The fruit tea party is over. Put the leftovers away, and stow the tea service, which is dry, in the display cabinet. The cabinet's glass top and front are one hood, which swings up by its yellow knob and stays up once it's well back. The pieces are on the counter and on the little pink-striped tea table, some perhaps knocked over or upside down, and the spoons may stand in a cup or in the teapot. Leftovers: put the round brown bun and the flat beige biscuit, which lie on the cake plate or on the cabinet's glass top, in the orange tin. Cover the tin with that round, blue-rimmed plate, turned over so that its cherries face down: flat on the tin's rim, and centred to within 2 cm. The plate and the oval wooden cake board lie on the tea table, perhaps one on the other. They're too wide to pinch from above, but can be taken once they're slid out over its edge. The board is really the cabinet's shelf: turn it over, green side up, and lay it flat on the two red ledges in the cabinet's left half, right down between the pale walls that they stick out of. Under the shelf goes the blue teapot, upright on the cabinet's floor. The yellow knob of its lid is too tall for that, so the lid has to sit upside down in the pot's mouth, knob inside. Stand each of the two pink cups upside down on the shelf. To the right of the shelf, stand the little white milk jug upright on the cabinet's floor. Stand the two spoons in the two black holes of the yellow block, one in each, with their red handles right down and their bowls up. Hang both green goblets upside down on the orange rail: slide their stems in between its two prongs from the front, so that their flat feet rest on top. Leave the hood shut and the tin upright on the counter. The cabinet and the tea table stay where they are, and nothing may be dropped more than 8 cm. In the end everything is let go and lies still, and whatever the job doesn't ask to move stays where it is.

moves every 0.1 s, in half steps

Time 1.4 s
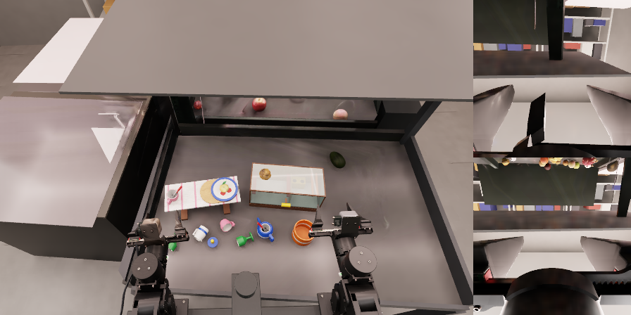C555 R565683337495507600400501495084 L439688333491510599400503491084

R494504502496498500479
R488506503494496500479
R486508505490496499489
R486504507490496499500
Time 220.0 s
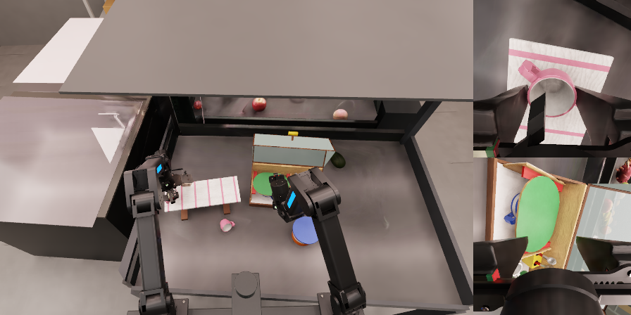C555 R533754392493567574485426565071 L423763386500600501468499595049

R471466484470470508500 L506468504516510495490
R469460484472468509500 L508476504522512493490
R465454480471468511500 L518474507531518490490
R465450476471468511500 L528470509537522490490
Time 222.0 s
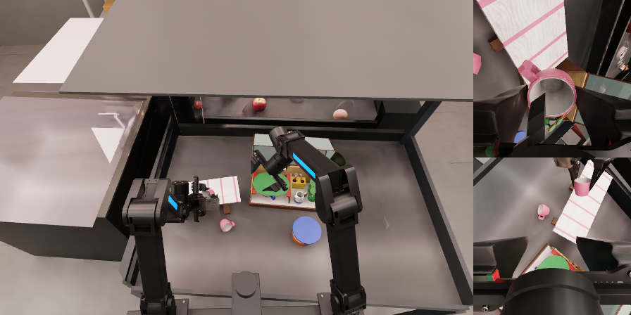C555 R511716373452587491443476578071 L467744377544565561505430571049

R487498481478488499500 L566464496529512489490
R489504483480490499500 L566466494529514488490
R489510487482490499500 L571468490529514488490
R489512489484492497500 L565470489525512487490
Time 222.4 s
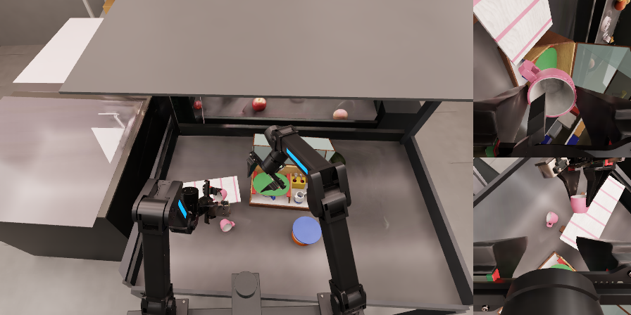C555 R509718372454586479437485577071 L480740374554552566507419558049

R489514489486494497500 L567466492527512487490
R488514493488496499500 L567466490529514488490
R492514494490496499500 L561470489527512489490
R494510494492498500500 L553470491525510489490
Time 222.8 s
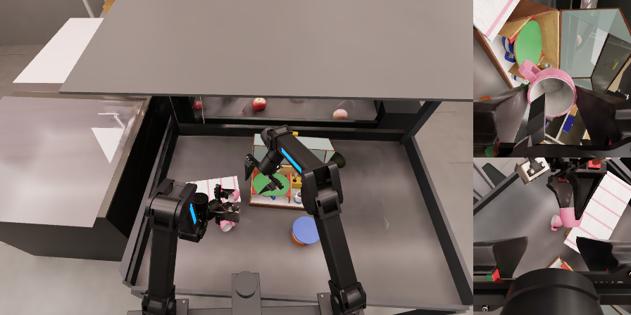C555 R508721371455585473435490575071 L492736372563538567508411544049

R494506494 L544472492523510489490
R494504496 L538474494519508491490
R494504496 L530476494517506491490
R494504498 L520480499512504493490
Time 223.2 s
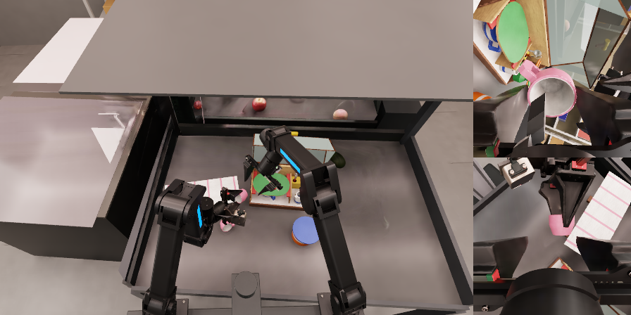C555 R507722371456585472434491575071 L499734370569529567507406534049

R496502496 L518482499510502495490
R498500496 L516482499508502494490
L518484499508502494490
L514486501508502494490
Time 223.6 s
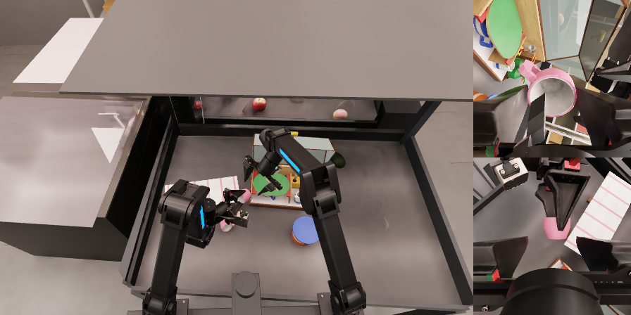C555 R507723371456585472434491575071 L502732370571525566506405530049

L514484499508502494490
L512486499508502494490
L512486499508502494490
L508488500504500496490
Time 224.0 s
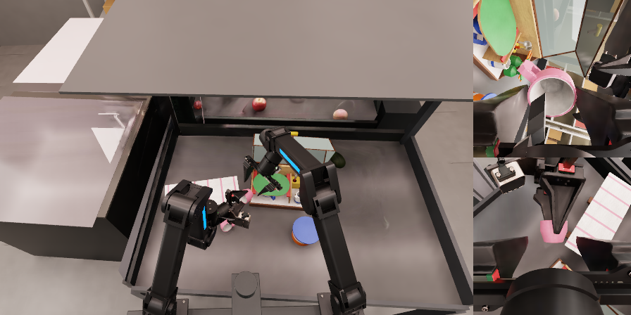C555 R507723370455585471434491575071 L504732369572522565505404527049

L504488500
L502490502
L500490504
L500490502
L500490502
L500490502
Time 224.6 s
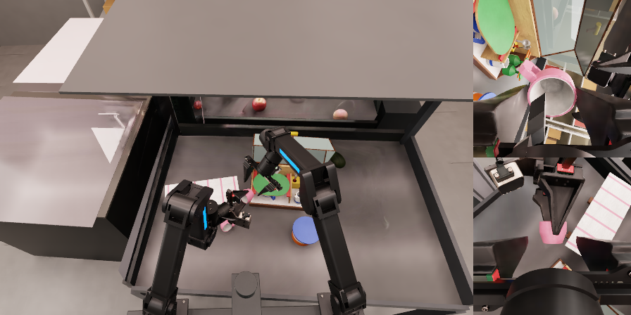C555 R507722370455585471435491575071 L504731369573521565504404526049

L500494502
hold
hold
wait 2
R494510498498498500500
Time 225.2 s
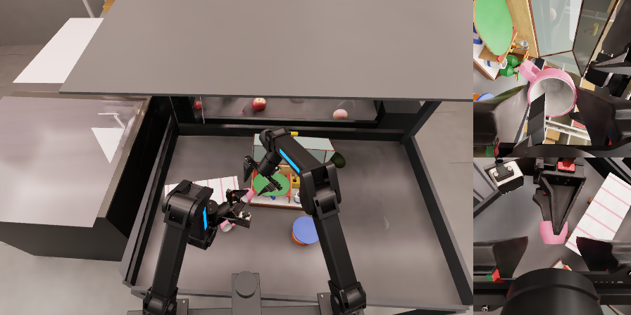C555 R507723370455585471435491575071 L504730369572520566504403526049

R488520495
R485528489498494500500
R484528491500494502500
R490522493
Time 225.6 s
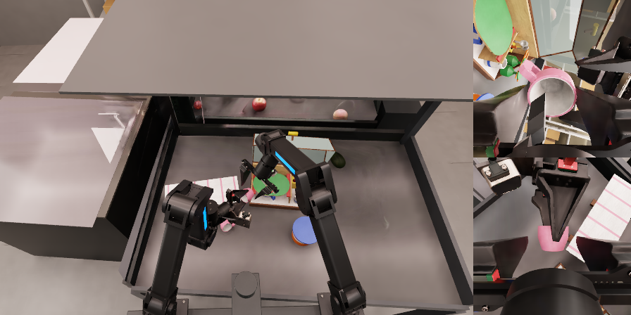C555 R504727369456584469433493574071 L504730369572520566504403526049

R494520496
R492518496
R492518496
R492516496
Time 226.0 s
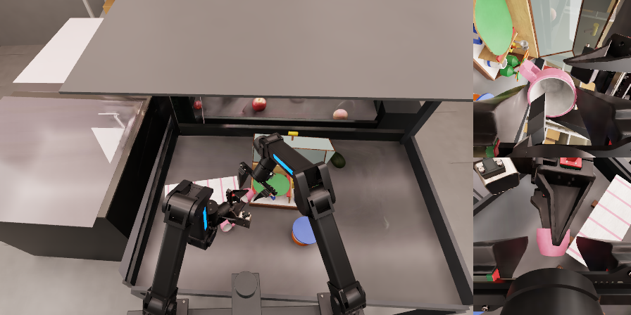C555 R502730368456584469432492573071 L504730369572520566504403526049

R496512496
R494512496
R492514496500498500500
R494512496
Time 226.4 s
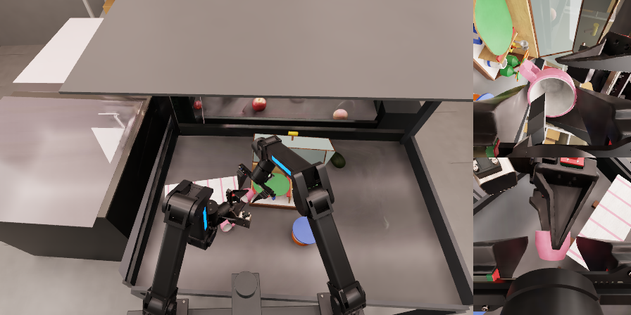C555 R501732367456584468432492573071 L504730369572520566504403526049

R498508496
hold
R500502500500500500465
R500502500500500500465
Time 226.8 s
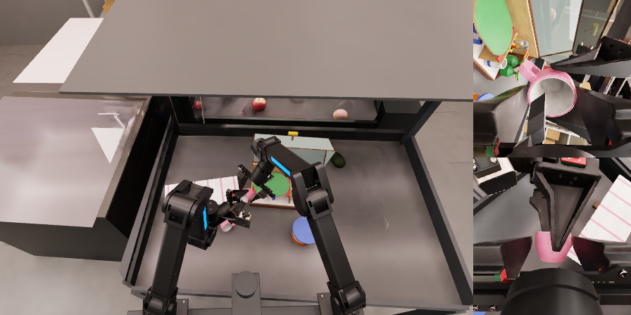C555 R501732367456584468432492572054 L504730369572520566504403526049

R500502500500500500478
R502502500500500500488
R502500500500500500488
R502502500500500500488
R502502500
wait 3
L498498502500500500515
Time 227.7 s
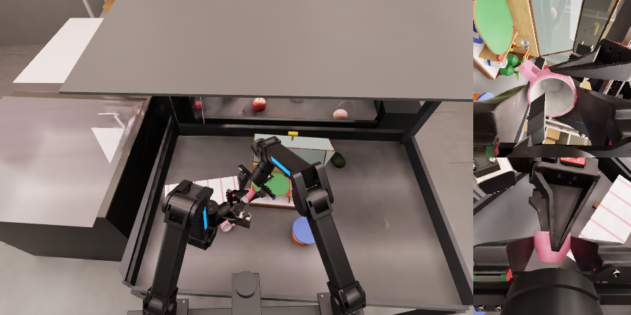C555 R501733367456584468432492573050 L504731369573521566504403526051

L498498502500500500515
L500498500500500500510
hold
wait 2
L492500494
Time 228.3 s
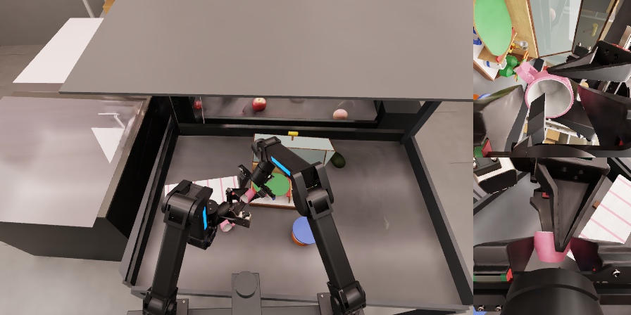C555 R501733367456584468432492573050 L504730369572520566504403526062

L483498489
R502502504504498498490 L469494476
R504506508510496499490 L462490466
R509514519522490495490 L466490468502500504500
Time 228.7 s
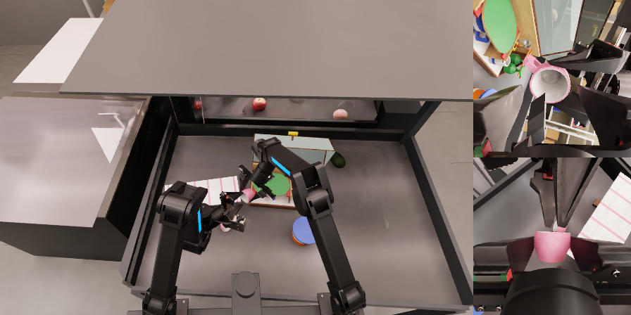C555 R502734367457585470431491572050 L498729365572521566504404527062

R513518527532486494490 L473492475501500510500
R514518535540482492490 L483500479499500518500
R514520539542482492490 L485512483495500524500
R516520543545482490490 L485526487493498528500
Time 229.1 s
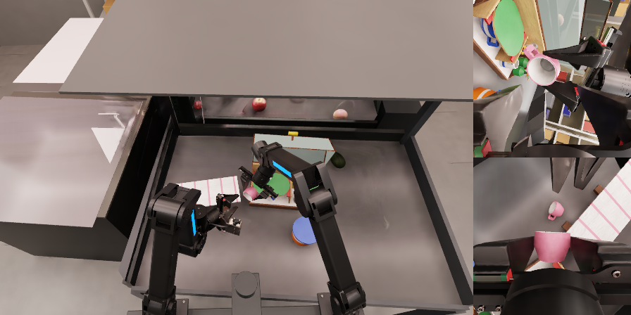C555 R505739372465592486423480561050 L494728362569529567513405528062

R516522547545480490490 L485534485492498530500
R515520549544480492490 L485544485490496532500
R516520547544480492490 L485550485490496534500
R515518549546480492490 L483558485490496534509
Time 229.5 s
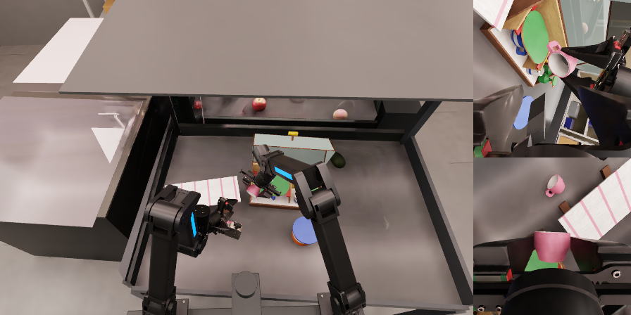C555 R509744378471595505416471545050 L492735359560544567529410533064

R517516553547482490490 L483562487492498534509
R517516555547482490490 L485566487492498534506
R517516555546482492490 L487568489492498534500
R517514553548480493490 L486572491492496532500
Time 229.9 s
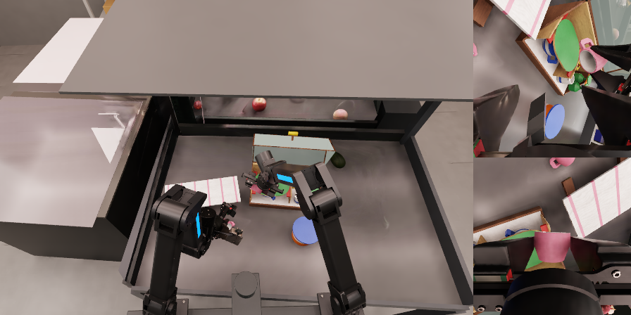C555 R513750385474593526410467528050 L489747357548558565545420538071

R515510553548480493490 L484576491492496532500
R515510553549480491490 L484578491490496534500
R513510553549482491490 L484578493490498534500
R514514547547482490490 L484580493490498536500
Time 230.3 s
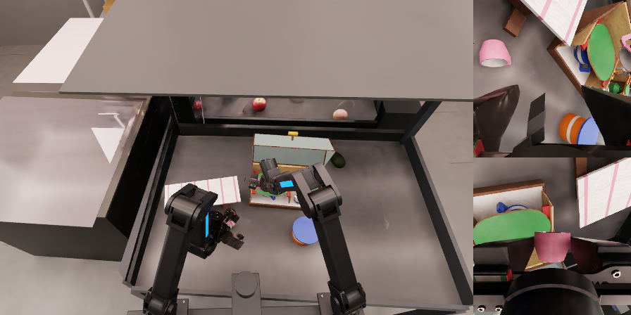C555 R516754392475585546406468508050 L487761357534570563559432544071

R514512545547482490490 L484582491490496536500
R512508545547482490490 L486578493490496536500
R510506545549482491490 L486574493490496536500
R508506538546480492490 L486568495490498536500
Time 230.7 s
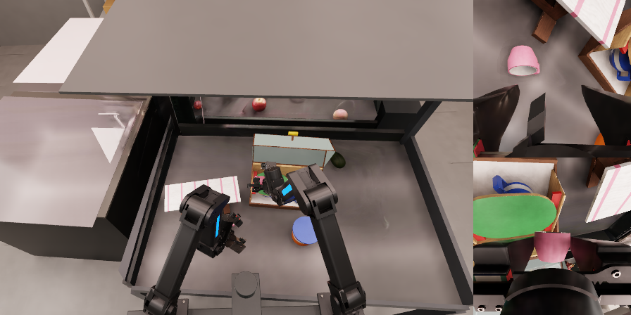C555 R519759398473573563404474490050 L485774357516578560570448549071

R506502534544482492490 L486560495490498532500
R503494526532488496490 L486542493491498524500
R499492522532488496490 L488536493491500522500
R499496522534486496490 L490536495493500524500
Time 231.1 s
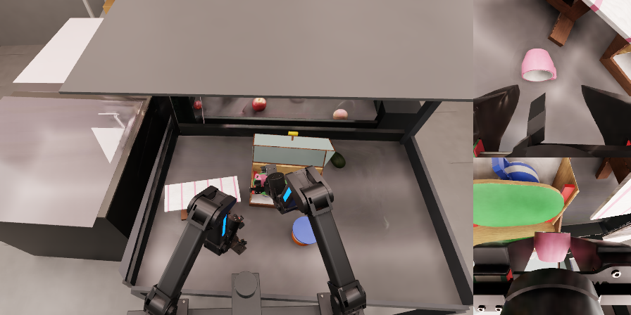C555 R520761402471561574404481478050 L484781357503582558575460552071

R503500516530486496490 L492534496493500522500
R501498514530486496490 L492526494491500520500
R497492516532486496490 L490520495493500516500
R495494514532486496490 L492520494493500514500
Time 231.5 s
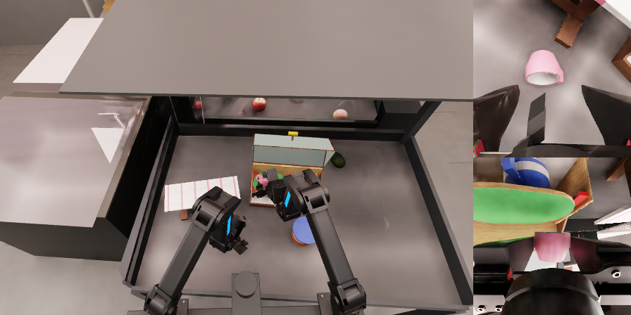C555 R522764403468551580406489469050 L483784358495583556578468554071

R495492514534486496490 L492518492493500514500
R495490514536486496490 L494516494493500512500
R493490510530488496490 L492512494493502510500
R494486508522490497490 L492510492496502506500
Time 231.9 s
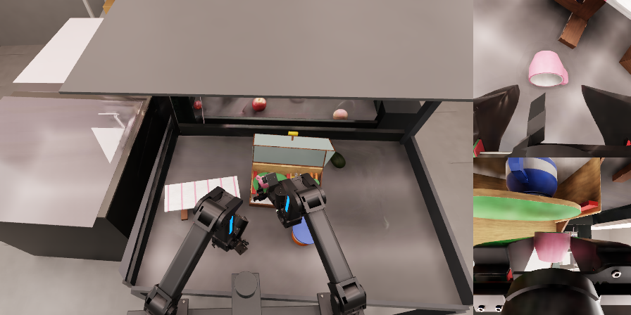C555 R522766404464539585408498462050 L483786358491583554579473555071

R494482508516492501490 L494508492
R496482506510496503490 L496508492
R496486506508498502490 L496508492
R494486504506498502490 L496508492
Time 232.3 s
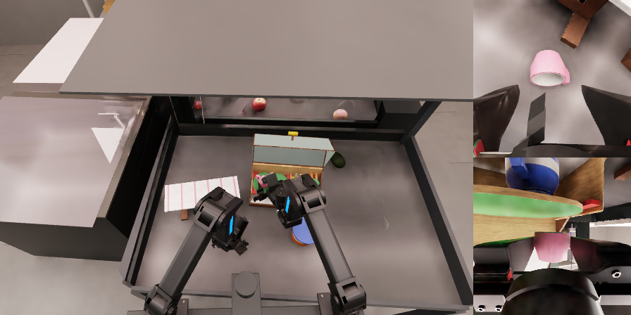C555 R522766405463536585408499460050 L483786358490583554580474555071

R494486504506498502490 L496506494
R496490502 L498504496
R496492502 L498502498
R498496500
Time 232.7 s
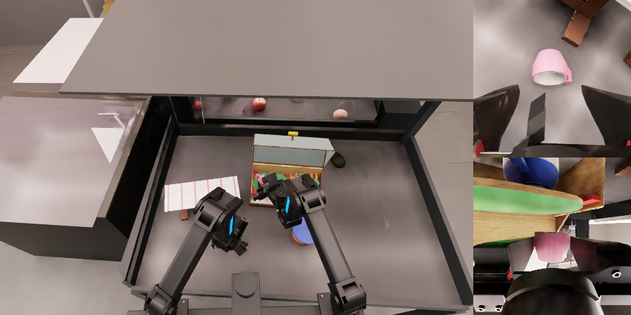C555 R521764405462534586408499460050 L482786357490584554580475554071

hold
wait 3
R498506500500498498490
R496514498
R496522498502500496490
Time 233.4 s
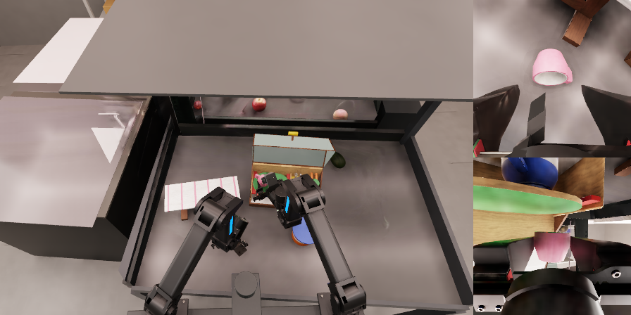C555 R521765405461534586409500459050 L482786357490584554580475554071

R498528496502500494490
R500520498
R506514502502502496490
R506514502
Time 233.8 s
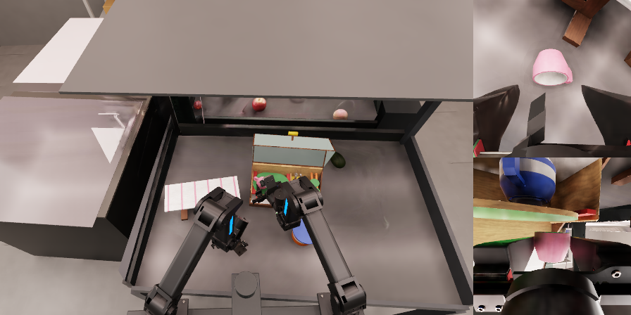C555 R520768404461534586410503457050 L482786357490584554580475554071

R506518500502502496490
R504520500
R504518502
R504516502
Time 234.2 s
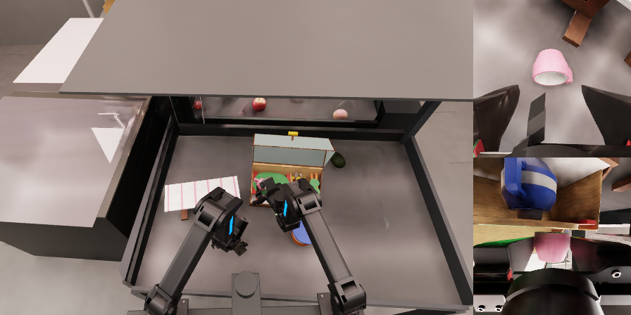C555 R520771404461534586410504457050 L482786357490584554580475554071

R504512502
R504508502
R504504500
R504504500
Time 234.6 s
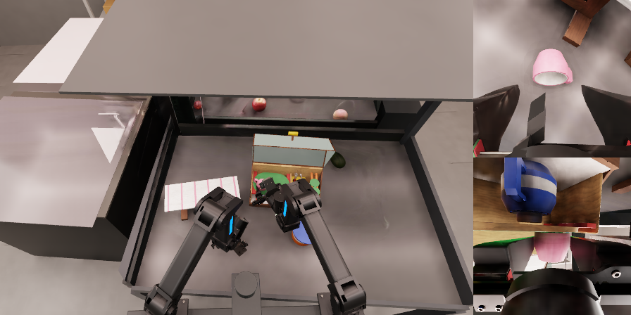C555 R520772404461533586410504457050 L482786357490584554580475554071

R504504500500502498514
R504504500500502498513
R504504500500502498509
R502504500
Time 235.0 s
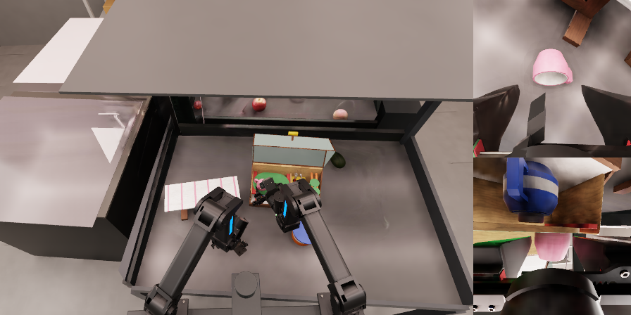C555 R520772404462533586409505458061 L482786357490584554580475554071

hold
hold
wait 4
R504500492 L498506504
R509496484 L496512508
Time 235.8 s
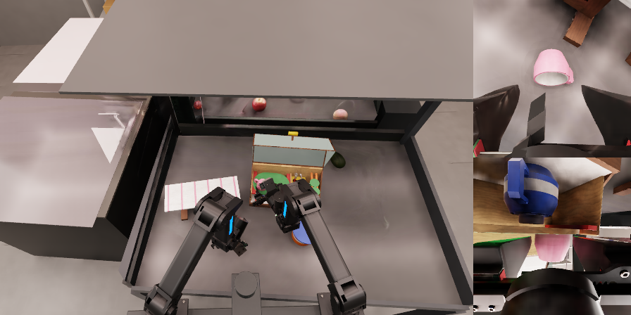C555 R521773403462534586409505458061 L482787357489584553580476555071

R516488471 L495522516
R520476467 L499528522
R526468467500500504500 L501532524
R532466466496498508500 L501534524
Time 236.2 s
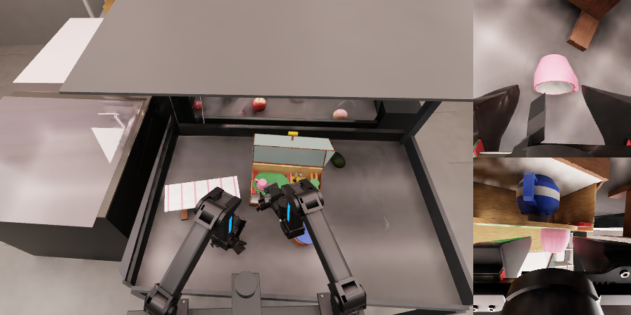C555 R526771396463536586409505459061 L480793361489584553580476555071

R536460470491496512500 L499528522
R535458474487496513500 L499520518
R536454472483494515500 L501510512
R536452466479492517500 L504504508
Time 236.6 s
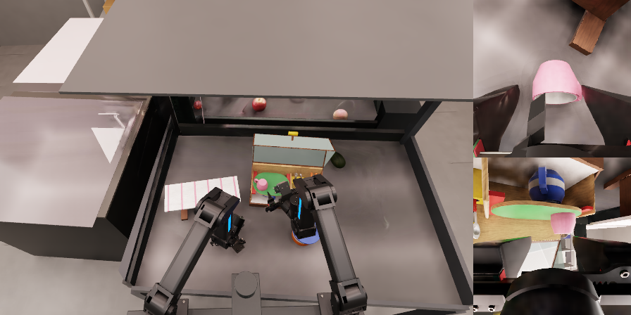C555 R534763391459541582410495458061 L480796363489584553580476555071

R532452462473492521500 L506502504
R526450459471492520500 L504500502
R514450461471490520511 L504500502500498498465
R508452460471490522511 L504500502500498498465
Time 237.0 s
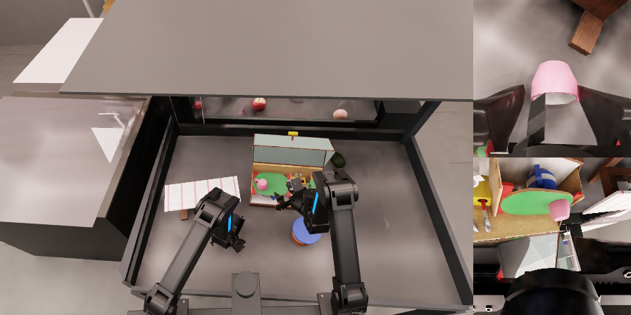C555 R539753385451548573413478456068 L480797364489584553580476555054

R500454462469492522506 L504500502500500500478
R494456462469492520500 L502500500500500500488
R486458465469492520500 L500500500500500500488
R482460465469492520500 L500500500500500500488
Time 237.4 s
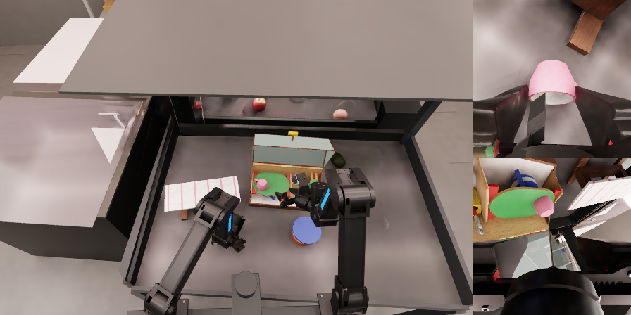C555 R538744379442554562418460458071 L480797364489584553580476555049

R476462467469492520500 L500492500
R470462468469492520500 L500484500
R465464472471492522500 L500470500
R463462476471492522500 L502458504
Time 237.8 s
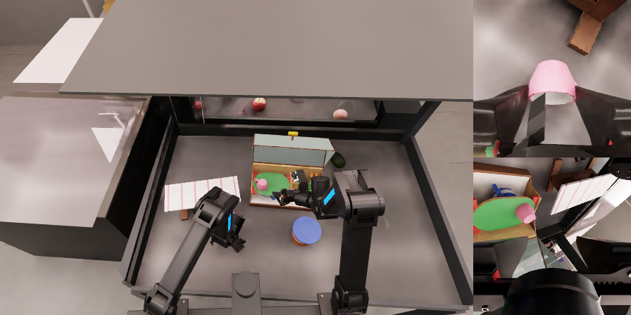C555 R533737375434556549426444464071 L480794363489584553580476555049

R461464478471492520500 L508452506510512493490
R459464480471492520500 L510452505517524489490
R457466482471492520500 L517442511523534485490
R455466482469494522500 L525428519527536485490
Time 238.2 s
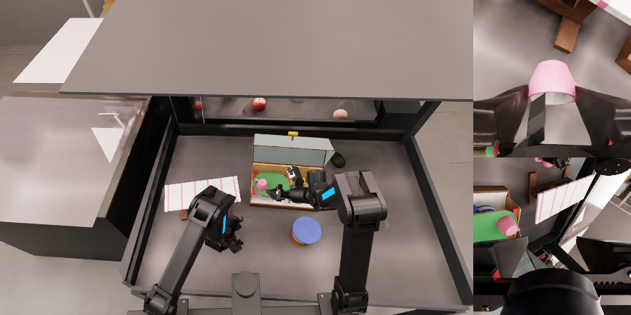C555 R526731372425556536434430472071 L481785362503580560585467541049

R457470484471494520500 L533416524529536484490
R459472486471494520500 L535412520527536485490
R470480490479494515500 L527434515521526489490
R472484493481494515500 L525436515519522491490
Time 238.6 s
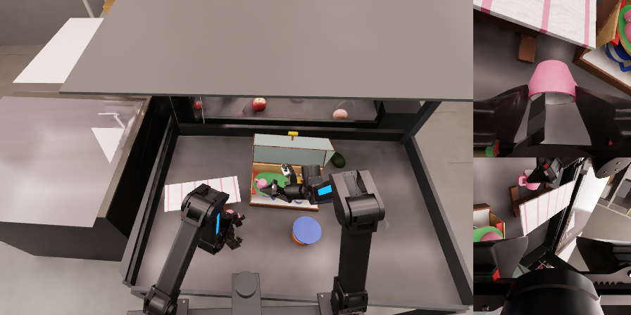C555 R519728370419553526442420482071 L486773365521571567587455520049

R472488493479494515500 L527430511519524491490
R472486493481496515500 L527430513519524489490
R474486493481496515500 L529426514521524489490
R476488495481494515500 L529424512521526489490
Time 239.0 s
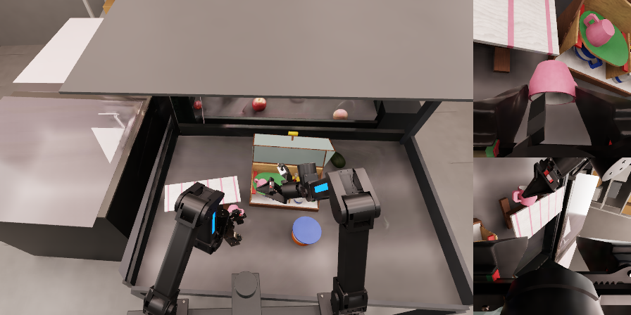C555 R515727369415549518449415490071 L491762366535563569586449503049

R478490497481494515500 L529424514519524489490
R482492495483496513500 L529422512519524489490
R484492495485496513500 L530422510519524491490
R486492497487496511500 L528428507519524491490
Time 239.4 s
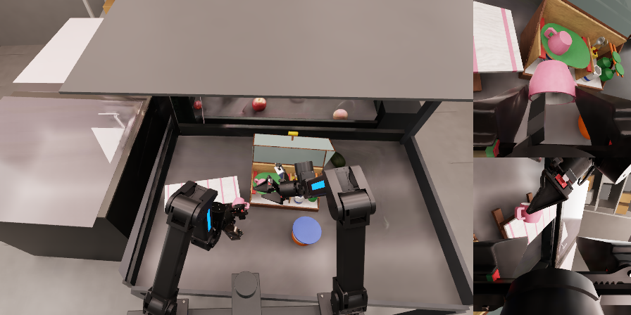C555 R512727369411545512455411498071 L497748368550553569581444484049

R490492497491496510500 L524434507519522491490
R492494498494498506500 L520440507517520491490
R494494498496498506500 L520444507514518493490
R494492498496498506500 L518452507512514493490
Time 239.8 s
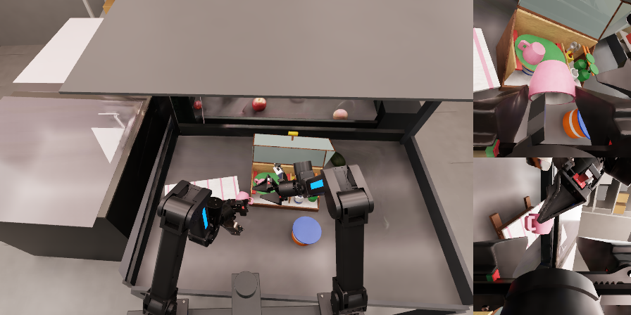C555 R511727368410543510457410501071 L501739369560545566576441471049

R496492500 L512468505508510496490
R496492500 L508472504508508496490
R498492500 L508470506508508496490
R498492500 L508470506508508496490
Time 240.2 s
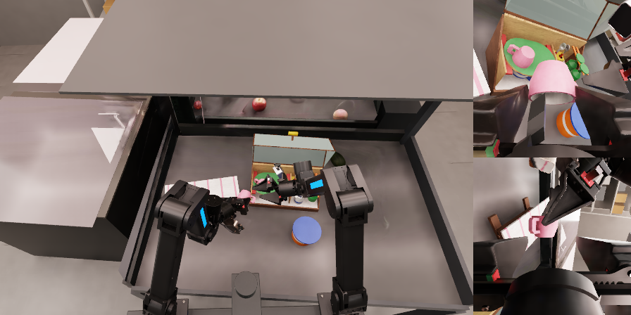C555 R511726369410542509458409501071 L502736369565542564573441465049

R498494500 L508472506508508496490
L506474506508506496490
L506474506508506496490
L506474506508506496490
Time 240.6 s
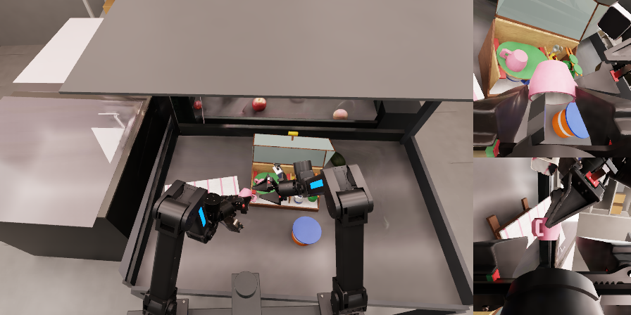C555 R511726368409541509459409501071 L503733369568539562570440461049

L504480506508504498490
L502484506
L502486506
L502486506
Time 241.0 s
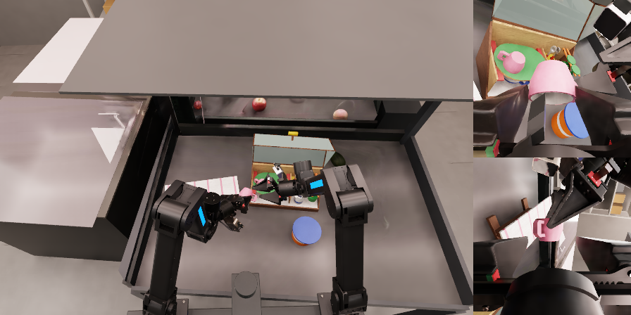C555 R511726368409541509459409501071 L503732369569539562570441460049

L500488506
L502488506
L502490504
L500492504
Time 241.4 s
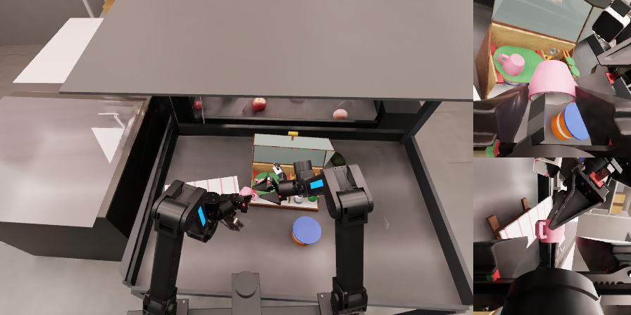C555 R511726368409541509459409501071 L504731369569538562570441459049

L500494502
hold
hold
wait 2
R492504500
